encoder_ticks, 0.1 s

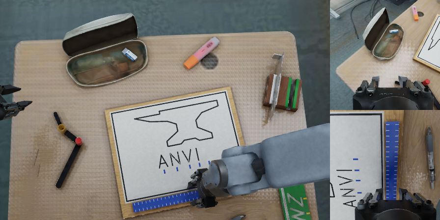R joints 16 60 -100 106 -130 33 5, 264 -22 32, -4 30 -95, -99 -14 0, 35. L joints -26 -15 87 -83 -59 12 35, 501 375 170, 37 -44 -82, -77 -64 0, 43. Camera 110 50 1324, 28 -1 -96, -4 -100 0
2228,2728,908,3257,574,2422,2110,35,1757,1876,3041,1107,1377,2179,2449,43

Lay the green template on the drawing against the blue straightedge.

2268,2700,909,3305,581,2439,2123,36,1757,1876,3041,1107,1377,2179,2449,44
